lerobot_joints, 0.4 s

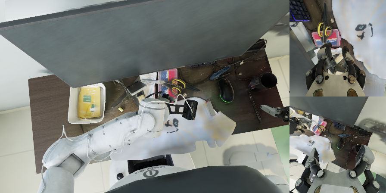R joints -125 -61 167 -129 3 -37 80, 255 -447 302, 76 32 -57, 38 -93 -2, 120. L joints 42 -84 -23 -104 61 -35 -83, 314 -119 137, 22 -38 -90, -89 30 -34, 31. Camera 218 -3 902, 19 -4 -98, -20 -98 0
{"right_j1.pos": -124.6, "right_j2.pos": -61.1, "right_j3.pos": 166.9, "right_j4.pos": -129.4, "right_j5.pos": 3.4, "right_j6.pos": -37.2, "right_j7.pos": 79.8, "right_grip.pos": 100, "left_j1.pos": 41.9, "left_j2.pos": -84.3, "left_j3.pos": -22.8, "left_j4.pos": -104.2, "left_j5.pos": 60.8, "left_j6.pos": -35.1, "left_j7.pos": -83.4, "left_grip.pos": 26}

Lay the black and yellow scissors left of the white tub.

{"right_j1.pos": -124.6, "right_j2.pos": -61.1, "right_j3.pos": 166.9, "right_j4.pos": -129.4, "right_j5.pos": 3.4, "right_j6.pos": -37.2, "right_j7.pos": 79.8, "right_grip.pos": 100, "left_j1.pos": 30.7, "left_j2.pos": -93.1, "left_j3.pos": -15.5, "left_j4.pos": -86.4, "left_j5.pos": 59.1, "left_j6.pos": -40.3, "left_j7.pos": -76.8, "left_grip.pos": 25}
